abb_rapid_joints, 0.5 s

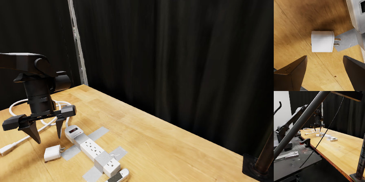R joints 15 143 125 -84 14 -45, 429 70 75, -14 -28 -95, 88 -48 1, 53. Camera 354 -356 402, 71 56 -43, 63 -78 1
MoveAbsJ [14.8,143.1,124.6,-83.7,13.7,-45.2], vmax, fine, tool0;
g_MoveTo 53.1;

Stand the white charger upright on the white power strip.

MoveAbsJ [16.3,147.3,131.0,-85.4,11.2,-43.1], vmax, fine, tool0;
g_MoveTo 54.0;
